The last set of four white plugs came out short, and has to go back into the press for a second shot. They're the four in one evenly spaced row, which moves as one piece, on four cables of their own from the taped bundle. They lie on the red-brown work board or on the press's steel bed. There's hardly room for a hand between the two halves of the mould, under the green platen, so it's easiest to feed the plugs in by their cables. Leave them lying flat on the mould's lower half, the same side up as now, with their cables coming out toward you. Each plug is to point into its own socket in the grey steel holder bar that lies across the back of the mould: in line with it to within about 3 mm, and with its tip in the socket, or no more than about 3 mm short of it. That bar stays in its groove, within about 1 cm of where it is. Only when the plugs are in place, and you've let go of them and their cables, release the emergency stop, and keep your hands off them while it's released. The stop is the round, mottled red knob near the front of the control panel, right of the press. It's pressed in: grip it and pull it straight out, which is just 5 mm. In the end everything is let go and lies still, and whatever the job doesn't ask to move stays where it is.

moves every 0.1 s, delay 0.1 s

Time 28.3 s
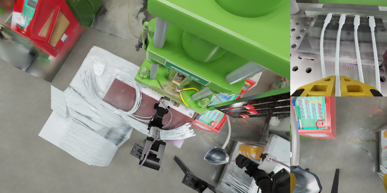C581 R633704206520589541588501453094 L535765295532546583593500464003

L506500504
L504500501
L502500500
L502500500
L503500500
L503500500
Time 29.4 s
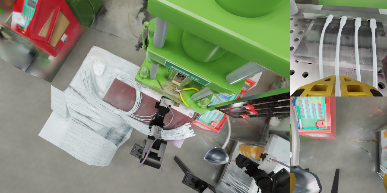C581 R633704206520589541588501453094 L537765297531546583594499466003

L499500497500499500498
L498500494500498501498
L497500493500497501498
L497500491500494501498
L496500489500491500498
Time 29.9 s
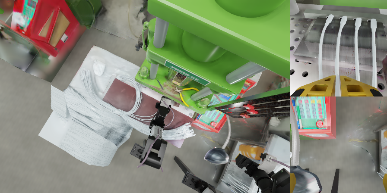C581 R633704206520589541588501453094 L537765296529546584595500468003

L495500490500493500498
L493499492500495500498
L492498493500497500498
L494498493
L495498492
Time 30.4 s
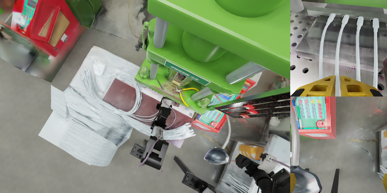C581 R633704206520589541588501453094 L537765296524546586596500473003

L495498492
L496499494
L498500497
hold
hold
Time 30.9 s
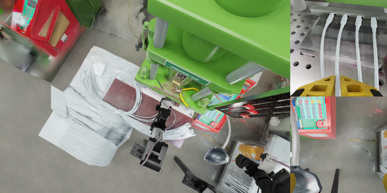C581 R633704206520589541588501453094 L536765294523546586597500474003

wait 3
L501500503
L503500505
L504500508
L505499510500499499498
L505499510
L505499509
L505500508
L505500508
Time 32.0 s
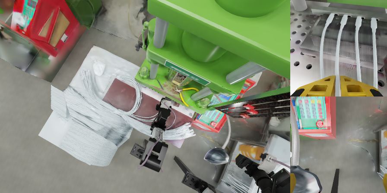C581 R633704206520589541588501453094 L536765294522546586597500475003

L505500508
L505500508
L504501505
L503501503
L502501502
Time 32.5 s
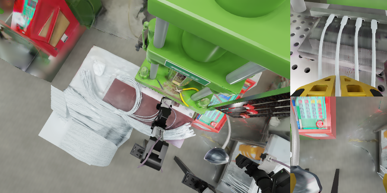C581 R633704206520589541588501453094 L537765296522546586597499475003

L501500501
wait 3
L501500499
L502500499
L502500499
hold
hold
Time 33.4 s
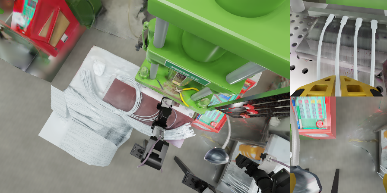C581 R633704206520589541588501453094 L538765296523546586597499475003

hold
L500500500500500501514
L500500500500500501511
L500500500500500501507
hold
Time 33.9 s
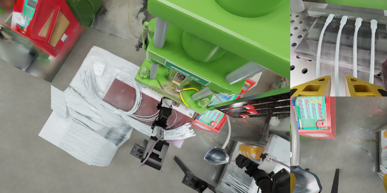C581 R633704206520589541588501453094 L538765296522546586597499475014

hold
hold
hold
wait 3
L498497494
L497495489
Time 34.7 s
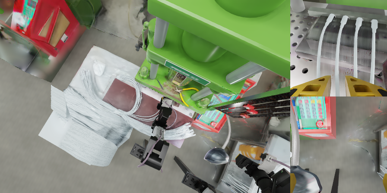C581 R633704206520589541588501453094 L538765296522546586597500475014

L495490480
L493487475
L492489474
L493494481
L494497483
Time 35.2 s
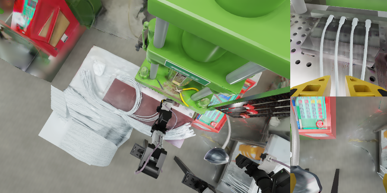C581 R633704206520589541588501453094 L537761290522546586597500475014

L494498484
L494498483
L494497485
L494499485
L494499485
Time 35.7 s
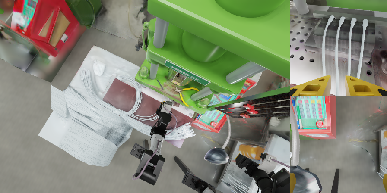C581 R633704206520589541588501453094 L536759287522546586597501475014

L494499485
L495500487
L496502490
L496504491
L496505492
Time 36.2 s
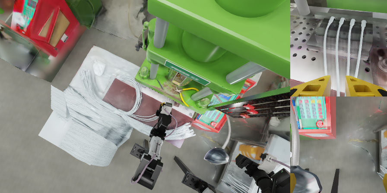C581 R633704206520589541588501453094 L536757285522545586597501474014

L496505492
L496505492
L497503494
L498501497
hold
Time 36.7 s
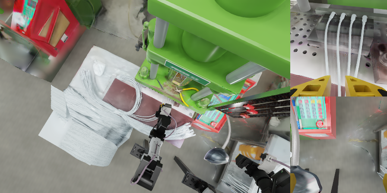C581 R633704206520589541588501453094 L535758283522546586597501475014

hold
hold
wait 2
L506497491498505500500
L512494481497510501500
L529490467496518501500
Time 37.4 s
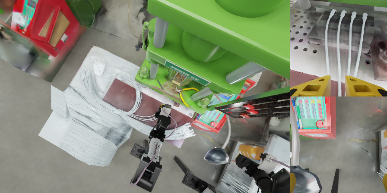C581 R633704206520589541588501453094 L534758281522548585597501474014

L544489459494523500500
L556494457494524500536
L561497461494521500536
L563499466494518499518
L563496472494514498500
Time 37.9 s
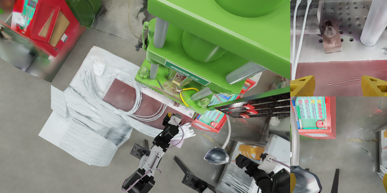C581 R633704206520589541588501453094 L552758262543558569585499447049

L562496475494512498500
L561499474494511499500
L562502476493510499500
L564505479492509499500
L566511487490507499500
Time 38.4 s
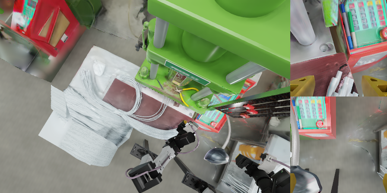C581 R633704206520589541588501453094 L578760248557564552572493431049

L567516492489506500500
L567523499487506500500
L567528502486506500500
L563528502488505499500
L559528500490505499500
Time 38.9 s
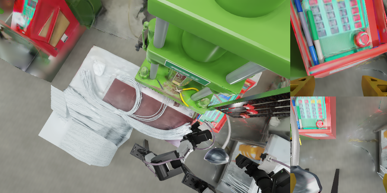C581 R633704206520589541588501453094 L602770247558572539567486427049

L549523498493504499500
L541520498495503499500
L530515498497502499500
L523512498
L516508498
